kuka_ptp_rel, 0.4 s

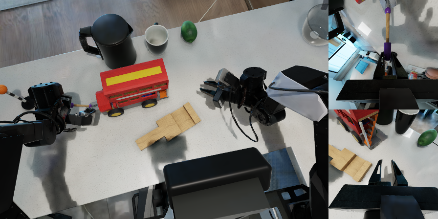R joints 14 127 -39 -69 28 -23, 420 -141 91, 57 65 -50, 76 -65 0, 23. L joints -4 109 -51 -20 15 113, 434 343 115, 55 18 -82, -79 42 -44, 16. Camera 169 52 816, 26 -5 -96, -18 -98 0

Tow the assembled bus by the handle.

R: GRIP(22.7)
L: PTP_REL {A1 4.65, A2 -0.44, A3 1.17, A4 -1.42, A5 -3.65, A6 2.95}
L: GRIP(0.0)
